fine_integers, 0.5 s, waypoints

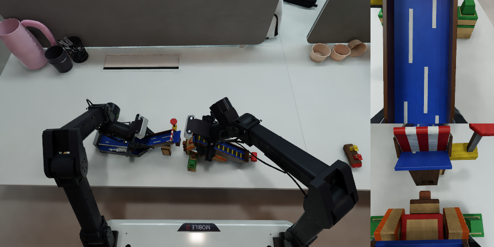R 318 0 116, 9 61 -78, 99 -14 0, 67. L 343 171 58, -11 -85 -52, -99 13 0, 51. Camera 2 7 865, 46 4 -89, 1 -100 -4
31819,25,11625,-19812,-17150,-6926,6723,34348,17093,5799,14744,-16894,8307,5089

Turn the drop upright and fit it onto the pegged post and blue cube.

31795,1,11624,-19807,-17146,-6928,2646,34329,17103,5958,14773,-16852,8331,1000
